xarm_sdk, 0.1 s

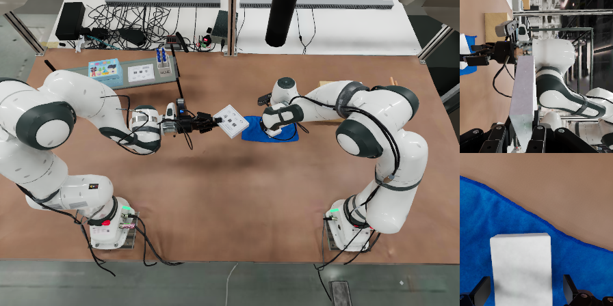R 449 -219 35, 2 -3 -100, 45 -89 4, 88. L 331 55 265, 9 -100 0, 0 0 100, 25. Camera -204 25 1159, 40 -2 -91, 1 -100 2
right.set_servo_cartesian([449.0, -218.9, 34.8, 177.9, 0.0, 26.7])
right.set_gripper_position(840)
left.set_servo_cartesian([331.3, 55.4, 264.9, 89.9, 0.1, 5.0])
left.set_gripper_position(235)

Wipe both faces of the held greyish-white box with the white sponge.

right.set_servo_cartesian([449.0, -213.2, 33.8, 179.7, 0.2, 27.2])
right.set_gripper_position(847)
left.set_servo_cartesian([331.3, 55.4, 264.9, 89.8, 0.2, 5.0])
left.set_gripper_position(1)
